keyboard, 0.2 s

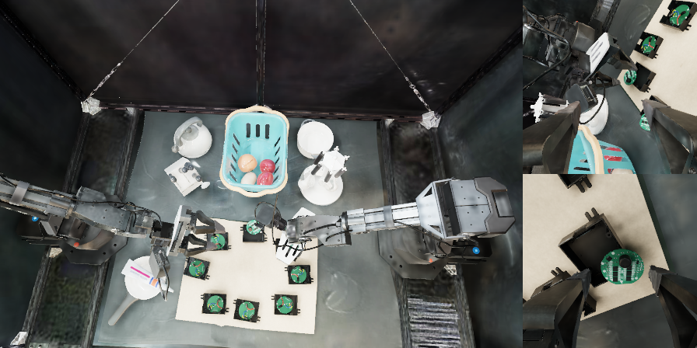R 100 911 128, -2 100 1, 50 0 87, 55. L -99 761 115, 93 34 -14, -36 81 -46, 57. Camera 959, 1 94 34, 100 -1 0

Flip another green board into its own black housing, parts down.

R> f4 x1 L> x1
